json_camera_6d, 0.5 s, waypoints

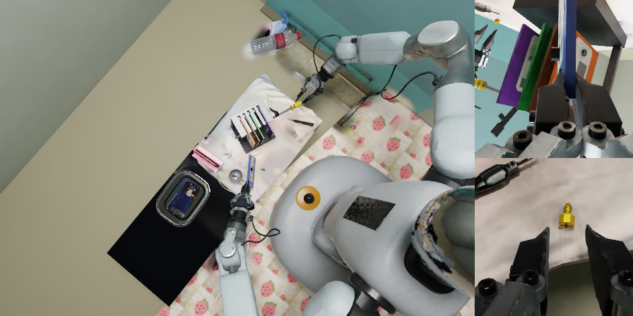R 270 -245 1290, -51 56 65, -68 -72 8, 22. L 41 94 1145, 21 -78 59, -96 -6 27, 5. Camera 1286, 0 -10 -99
{"right": {"position": [0.270, -0.245, 1.290], "rotation": [-0.518, 0.405, -0.754, -0.685, -0.724, 0.081], "gripper": 0.022}, "left": {"position": [0.041, 0.094, 1.145], "rotation": [0.178, 0.622, 0.763, -0.960, -0.060, 0.272], "gripper": 0.005}}

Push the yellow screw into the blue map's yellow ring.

{"right": {"position": [0.259, -0.233, 1.305], "rotation": [-0.566, 0.349, -0.747, -0.605, -0.792, 0.088], "gripper": 0.023}, "left": {"position": [0.041, 0.094, 1.144], "rotation": [0.178, 0.621, 0.764, -0.960, -0.060, 0.272], "gripper": 0.000}}
